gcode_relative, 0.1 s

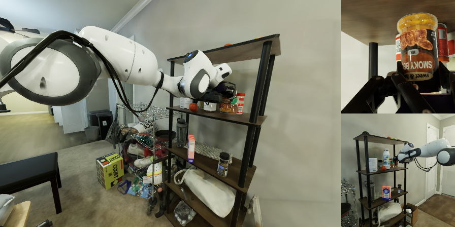R 952 -126 95, 87 -12 -48, 14 99 0, 50. Camera 289 -379 124, 67 71 -20, 73 -68 5

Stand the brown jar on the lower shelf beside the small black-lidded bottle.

G91 G1 X-0.2 Y0.1 Z0.3 A0.0 B0.0 C0.0 S9.9
